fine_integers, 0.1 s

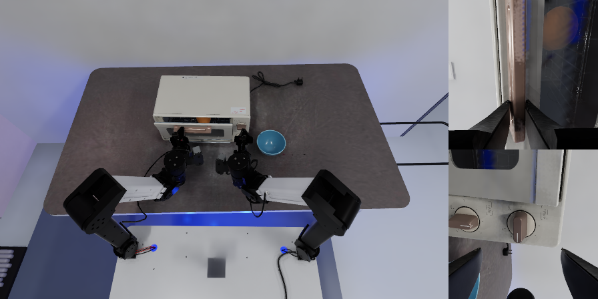R 357 -94 166, 98 -5 -17, 17 -1 98, 72. L 381 128 178, 100 0 -3, -3 0 -100, 15. Camera -128 -34 917, 50 1 -86, 1 -100 -1
35740,-9357,16626,13660,12919,10854,7195,38090,12844,17842,-12354,12340,-11965,1494

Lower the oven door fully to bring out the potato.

35309,-10341,17059,15864,12073,11097,8758,34866,12819,15918,-12348,12471,-11842,0
